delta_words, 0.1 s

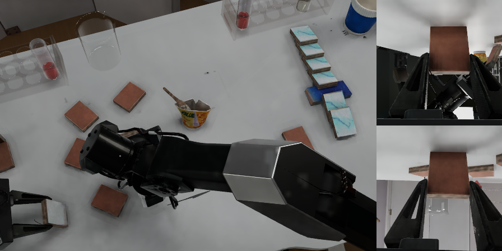R -111 692 314, -30 69 66, -92 -1 -40, 43. L -250 695 172, 74 65 18, -24 0 97, 43. Camera 741, 0 90 44, 100 0 0

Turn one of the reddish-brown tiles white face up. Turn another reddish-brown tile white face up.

R right 5 down 16 near 11 tipnear 4 tipright 2 close 3 L left 11 down 12 near 3 tipnear 1 tipleft 5 close 4
